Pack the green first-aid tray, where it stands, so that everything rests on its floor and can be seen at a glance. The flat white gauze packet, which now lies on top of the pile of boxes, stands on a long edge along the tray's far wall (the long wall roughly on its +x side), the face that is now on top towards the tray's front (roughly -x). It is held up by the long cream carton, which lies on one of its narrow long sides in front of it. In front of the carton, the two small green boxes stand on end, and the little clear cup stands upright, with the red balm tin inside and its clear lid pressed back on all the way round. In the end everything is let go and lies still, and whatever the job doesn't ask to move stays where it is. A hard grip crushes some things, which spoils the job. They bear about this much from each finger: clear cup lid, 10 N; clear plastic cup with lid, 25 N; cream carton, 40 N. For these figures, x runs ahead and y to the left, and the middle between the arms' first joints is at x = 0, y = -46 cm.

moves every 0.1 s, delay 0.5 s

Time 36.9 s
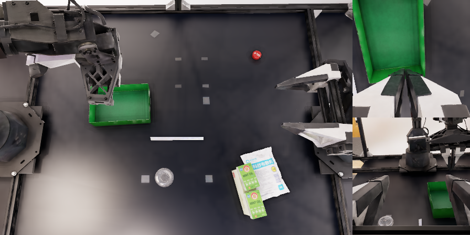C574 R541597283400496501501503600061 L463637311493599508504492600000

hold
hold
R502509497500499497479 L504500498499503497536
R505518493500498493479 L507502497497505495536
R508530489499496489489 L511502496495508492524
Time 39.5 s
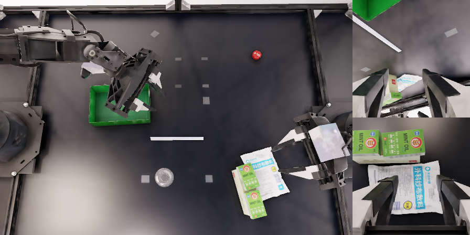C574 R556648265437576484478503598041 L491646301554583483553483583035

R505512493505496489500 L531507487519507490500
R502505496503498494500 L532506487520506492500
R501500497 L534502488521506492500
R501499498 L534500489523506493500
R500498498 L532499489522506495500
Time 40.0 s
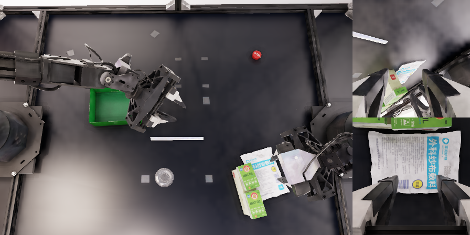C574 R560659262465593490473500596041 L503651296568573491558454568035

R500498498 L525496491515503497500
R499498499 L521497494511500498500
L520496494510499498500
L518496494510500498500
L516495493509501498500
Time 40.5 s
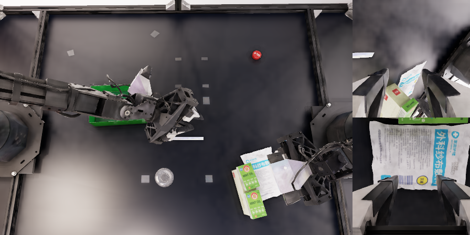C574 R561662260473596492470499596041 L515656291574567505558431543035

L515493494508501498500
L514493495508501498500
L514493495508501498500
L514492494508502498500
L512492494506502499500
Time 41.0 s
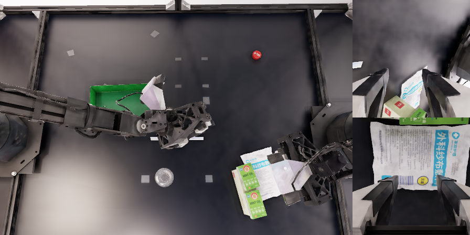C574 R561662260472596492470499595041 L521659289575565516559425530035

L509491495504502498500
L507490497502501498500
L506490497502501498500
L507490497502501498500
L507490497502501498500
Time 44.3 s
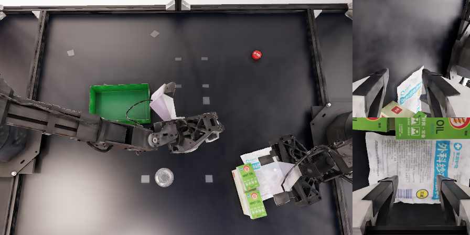C574 R558667260472596492470499596041 L527658287575562523559421519035

R500506502
R502507503
R502507503
R504508503
R504507504
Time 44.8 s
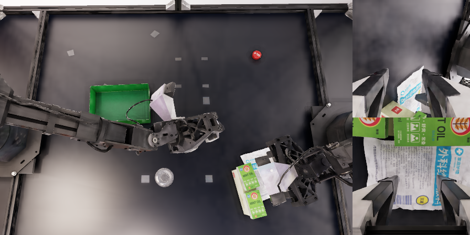C574 R557668259472596492470499595041 L527658287575562523559421519035

R505506504
R500500500500500500500
hold
hold
hold
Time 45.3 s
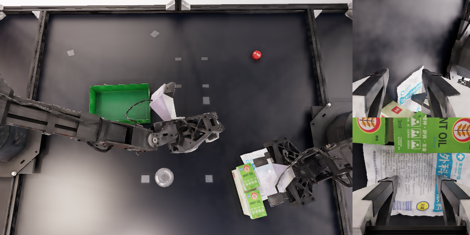C574 R556670259471595491470499595041 L527658287575562523559421519035

R500501504
R500501507
R500501514
R500501519
R502502517
R503503514
R504503512
R504502512
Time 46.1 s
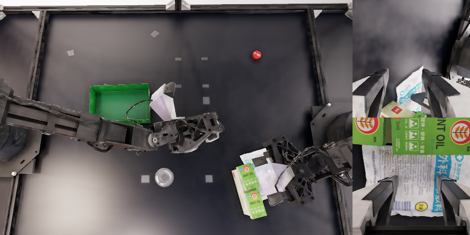C574 R555670260471595491469499595041 L527658287575562523559421519035

R504502512
R504503510
R505503509
R505503509
R505503508
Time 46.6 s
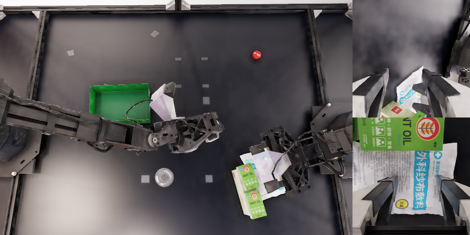C574 R554669265470595491469500595041 L527658287575562523559421519035

R505503506
R505503503
R505503503
R505503502
R504503502
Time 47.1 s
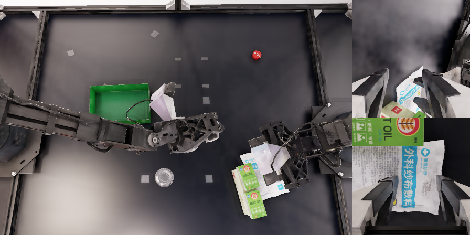C574 R554669269470595491469500595041 L527658287575562523559421519035

R504502502
R502501502
hold
hold
hold
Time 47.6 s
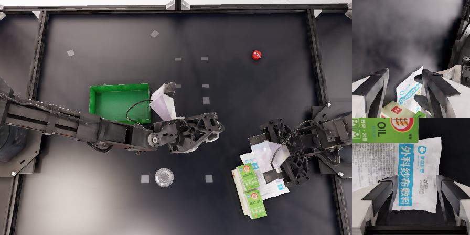C574 R554670270470595491470500595041 L527658287575562523559421519035

R501497498
R501492497
R502489487500500499500
R502487477501500498500
R502489466501499498467
R503493460502498497467
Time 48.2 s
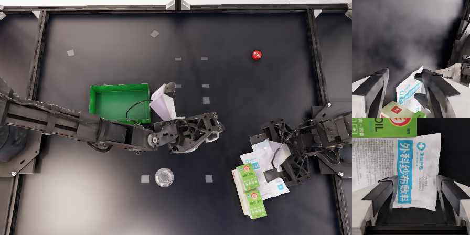C574 R555670270471595491470500595041 L527658287575562523559421519035

R501496470502498498481
R501497469502498498500
R501497466502500497500
R501497470
R501498471501499499500
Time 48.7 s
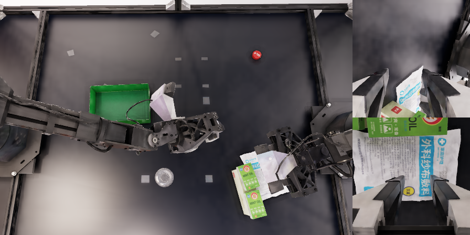C574 R558667263475596492473500596018 L527658287575562523559421519035

R500499474501500499500
R501499472500499498500
R500498481
R499503487
R497506489
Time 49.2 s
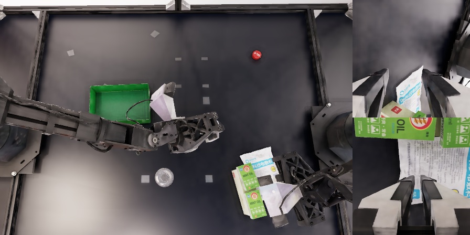C574 R560666251479598495472499596005 L527658287575562523559421519035

R497507488
R497504490
R497504493
R496504494
R497505495
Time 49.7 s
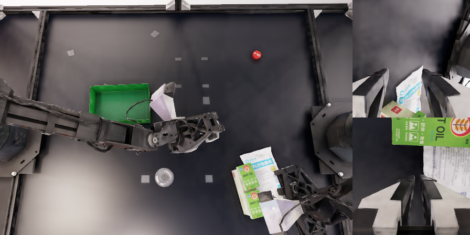C574 R561668243482598496473499596005 L527658287575562523559421519035

R499505496
R499505497
R500505497
R501503498
R501502499
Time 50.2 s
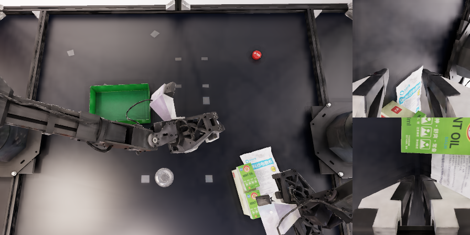C574 R561671242482598496473499596005 L527658287575562523559421519035

R502501498
R501501498
R501501499
R501501499
hold
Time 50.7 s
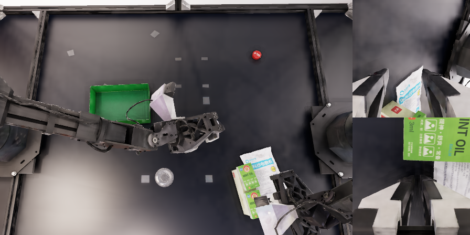C574 R560672241481598495473500596005 L527658287575562523559421519035

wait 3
R501501499
R501501502500500502500
R500500503499500505500
R499500509499499506500
R498500515499499505500
R497500521500500503500
R495500525
R494500526
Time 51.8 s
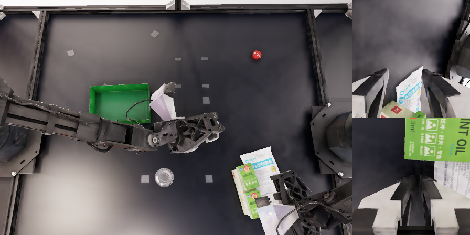C574 R560672241479598495473499596005 L527658287575562523559421519035

R495500526
R495500525
R496500522
R497499516
R498500514
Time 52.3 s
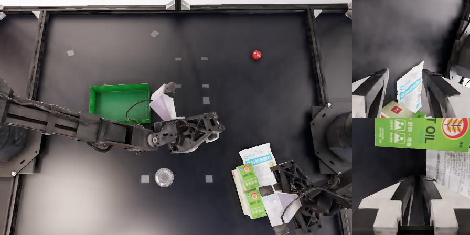C574 R559672247474596493471499596005 L527658287575562523559421519035

R497500513
R497499512
R497499512
R498499509
R498499509
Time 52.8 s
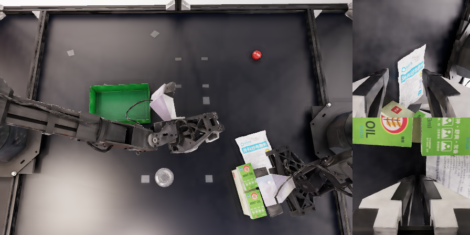C574 R558672255474596493471499596005 L527658287575562523559421519035

R498500509
R498499508
R498499506
R499499504
R500500503
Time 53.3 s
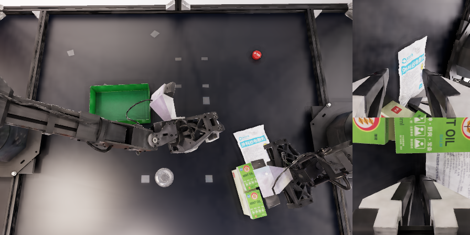C574 R557672259474596493471499596005 L527658287575562523559421519035

R500500502
R500500502
R499499502
R499499502
hold
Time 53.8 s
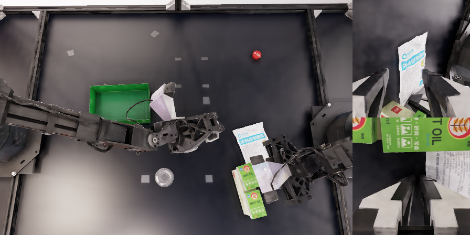C574 R557672261474596493472499596005 L527658287575562523559421519035

hold
hold
R500500503
R499500506500500501500
R497499511499500503500
R497500515499499504500
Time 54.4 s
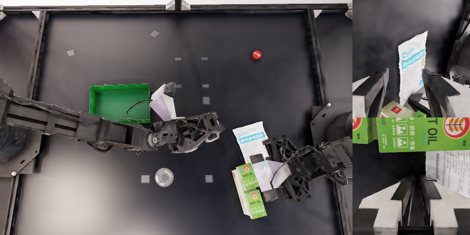C574 R556672261474596493472499596005 L527658287575562523559421519035

R496500517498500504500
R496500518498500504500
R496500518498501504500
R495499518498502505500
R496498517498501505500
R497497516498501504500
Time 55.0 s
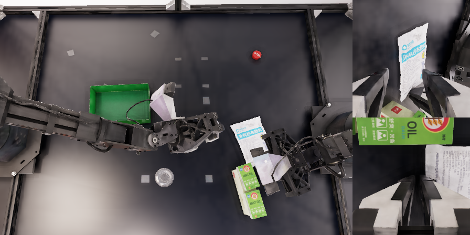C574 R556672265472596492470499595005 L527658287575562523559421519035

R501490511498502503500
R505484505498502502500
R507484507498501503500
R507488512498500503500 L501500501
R505493519498501504535 L508500503
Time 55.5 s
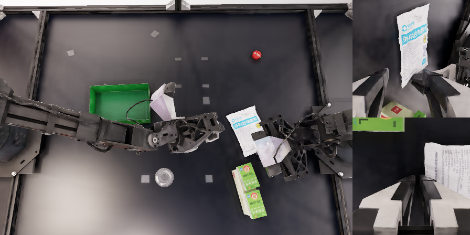C574 R554672273465593490468498595005 L527658287575562523559421519035

R505496523497502505535 L515502505
R505498525496503505522 L523507507
R504498524496503505500 L525512510
R503500515496503503500 L518512509
R502500513496503503500 L511511507
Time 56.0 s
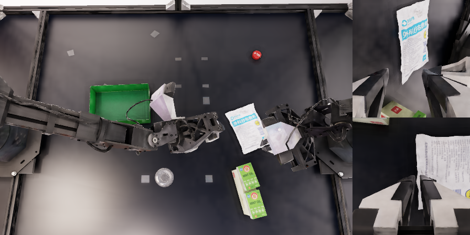C574 R556666278460591488467499595011 L527658287575562523559421519035

R502500512497501503500 L508509504
R502500513497502503500 L507508503
R502501510496502502500 L505508505
R501501507496502501500 L504508505
R501501506497501501500 L503507505
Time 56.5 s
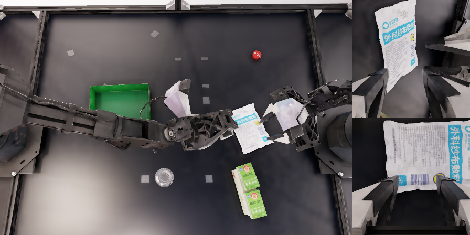C574 R558664288452587486468498595040 L536658288576561523558421519035

R501501506 L502507504
R501501507497501501500 L501507503
R501500507497501501500 L500507503
R500500504497501501500 L500506503
R498500501 L500506503
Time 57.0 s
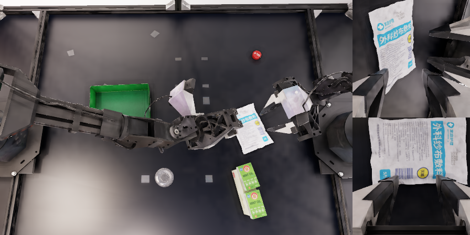C574 R558664294447584485469498595040 L538658289576561523558421519035

R497500500 L500505503
R498500499 L500503501
R498500499
R498500500
R498500500
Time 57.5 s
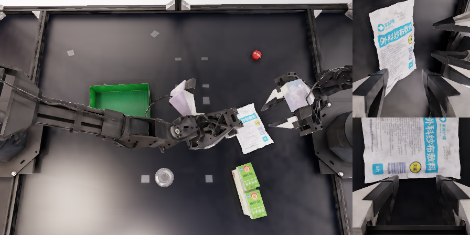C574 R559664296446583484469498595040 L538659289576561523558421519035

R498499501
R498499501
R499499501
hold
hold
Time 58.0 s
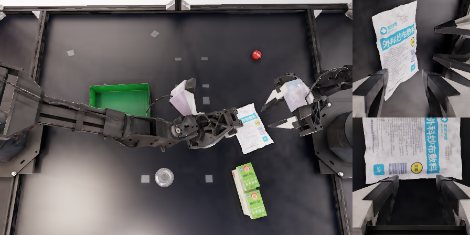C574 R559664296446582483469500595040 L538660289575562523559421519035

hold
R500506498501498499500 L502506497500498499500
R500510496500497500500 L504512494500496499500
R500513494500496500500 L505514491500496500500
R501510493 L503509490
R503510494 L504506492
R503510494 L503506497
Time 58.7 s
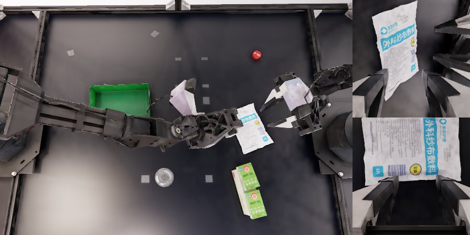C574 R559664296446582482469500595040 L538660290575562523558421520035

R503511495 L503508499
R504510494 L502505498
R504509494 L501503498
R504510494 L500501498
R505511494 L500499498
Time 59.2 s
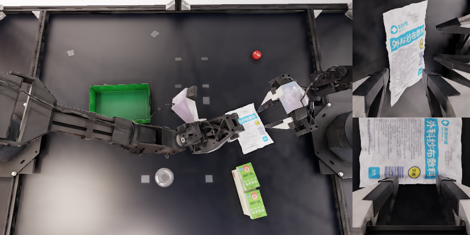C574 R557667296445582482465498594040 L540665288574562526558421522035

R505508494 L500499498
R505505494 L500499498
R505503494 L500499498
R505503494 L500499498
R504503494
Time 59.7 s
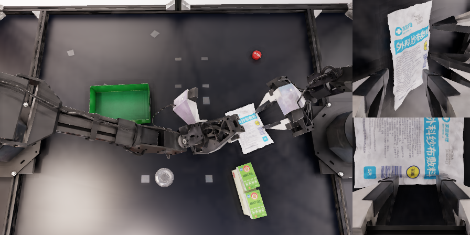C574 R557670297445582482466498594040 L540667288574562526558421522035

R505503493
R504503495
R504502496
R503502497
R502501498
R501501498
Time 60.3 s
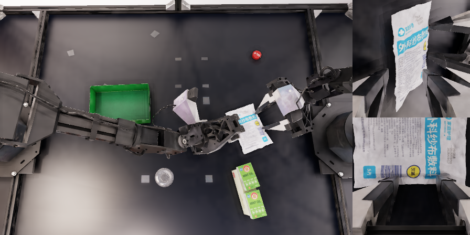C574 R557671296445582482466498594040 L541667288574562526558421522035

R501501499
R501501498
R501501498
R501501499 L502499500
R501501499 L503499501
L506500503
R501501499 L509501502
L510504504
L509504506
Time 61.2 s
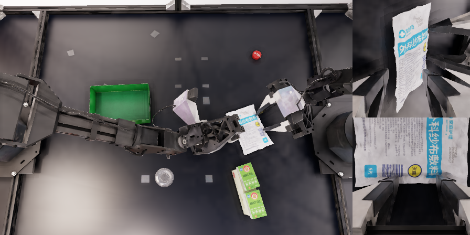C574 R558671296446582481466499594040 L541667288574562526557421522035

R501501499 L509505506
L510503507
L509504508
L510503510500499498500
L512502511501499496500
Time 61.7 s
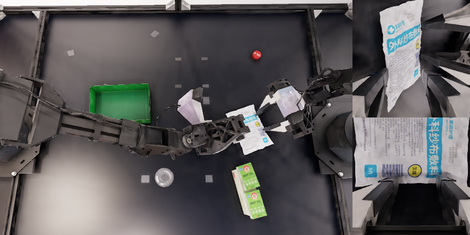C574 R558672295446582481465499594040 L544665287575561526557421522035

L513501511501500496500
R499501499 L513500513502500496489
R499501498 L513500514502500496489
R498501498 L500500500500500500500
R498502498 L500500500500500500504
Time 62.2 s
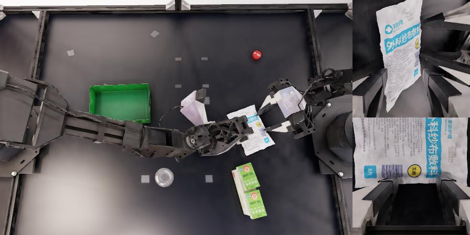C574 R559672295446582481465499594040 L545666287574561527557421522037

R498501499 L495503501500499500506
L495503500500499500505
L495504502
L495505502
L495504502
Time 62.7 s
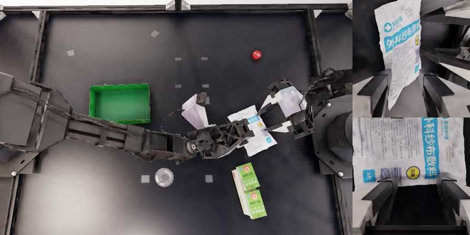C574 R559671295446582481466499594041 L546666285576559527555419521029

L494504502
L494504501
L492502501500500502500
L491502501499499503500
L490502500499498505500
L492496499499498504500
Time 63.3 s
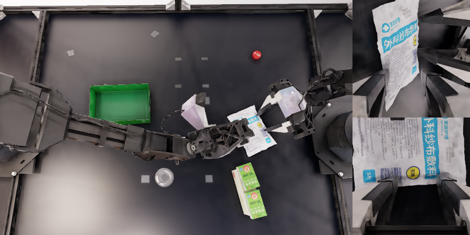C574 R558671295446582481466499594041 L546666286576558528554419522033

L492494499498498503500
L496492498
L496493500499499501500
L496493499499499502500
L498494500
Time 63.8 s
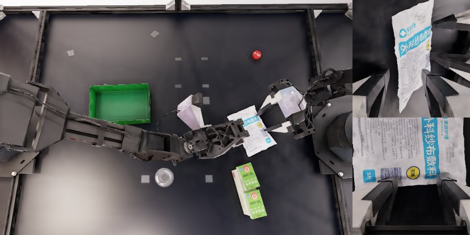C574 R558671295446582481466499594041 L543669286573563528558422523034

L500492499
L501493500
L502493499
L502493499
L502494499
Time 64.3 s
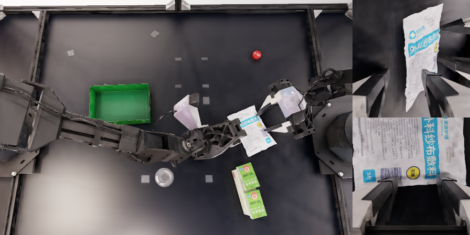C574 R558671295446582481466499594041 L540669286569567529562425526034

L502493499
L502494499
L501496500
L501497500
hold
